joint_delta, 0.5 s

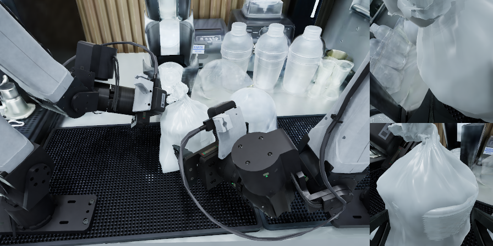R joints 98 101 21 57 62 19, 105 19 92, 82 54 -18, 56 -83 2, 97. L joints -27 80 15 36 49 66, 201 63 94, 16 -93 -32, -76 9 -64, 0. Camera -237 51 427, 76 -1 -65, -2 -100 0

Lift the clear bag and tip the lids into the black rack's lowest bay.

R506473515459533524498 L482428481447490484500
